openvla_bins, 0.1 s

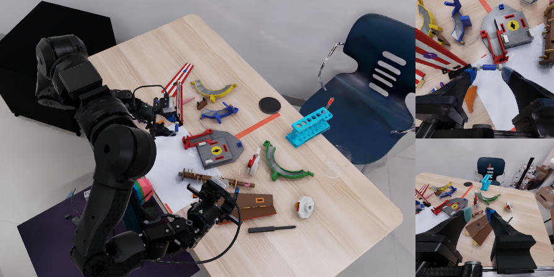R 64 124 998, 59 -47 66, 79 51 -35, 27. L -112 -37 1284, 72 37 59, 4 82 -57, 49. Camera 1094, 1 -57 -82

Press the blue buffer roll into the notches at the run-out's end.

128 128 128 128 128 128 73 128 128 128 128 128 128 18
